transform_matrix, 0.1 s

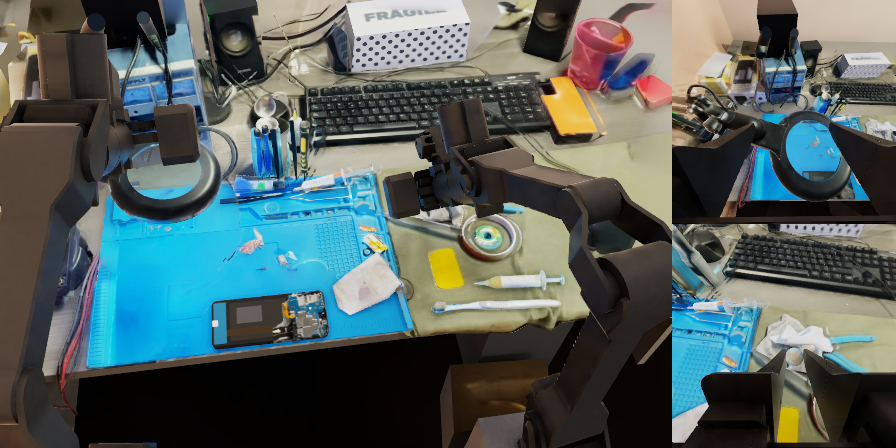R 406 -189 69, 60 8 -80, 13 -99 0, 17. L 343 221 302, 75 -1 -66, 1 -100 2, 86. Camera -223 53 859, 59 -8 -80, -14 -99 0
right matrix: 0.788 0.131 0.601 0.406 0.105 -0.991 0.080 -0.189 0.606 0.000 -0.795 0.069; gripper: 0.017
left matrix: 0.660 0.006 0.751 0.343 0.016 -1.000 -0.006 0.221 0.751 0.016 -0.660 0.302; gripper: 0.086

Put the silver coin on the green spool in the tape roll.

right matrix: 0.796 -0.004 0.606 0.369 -0.004 -1.000 -0.002 -0.245 0.606 0.000 -0.796 0.058; gripper: 0.000
left matrix: 0.659 0.006 0.752 0.343 0.016 -1.000 -0.007 0.221 0.752 0.016 -0.659 0.303
